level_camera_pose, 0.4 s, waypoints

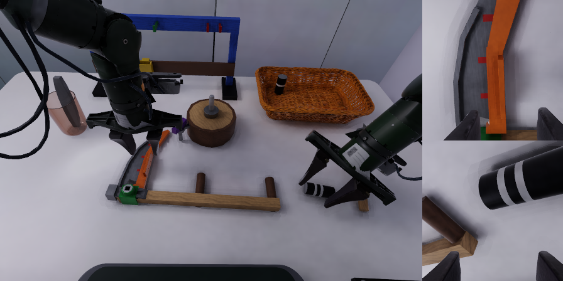R 213 378 212, -46 87 -18, 73 26 -63, 51. L -123 360 291, 2 100 -2, 100 -2 -2, 40. Camera 439, 2 76 65, 100 -3 0
R553595303454587482573526437051 L469590323502600498600498498040

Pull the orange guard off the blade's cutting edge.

R549594304464591480591529470052 L469590322500600496600500497040
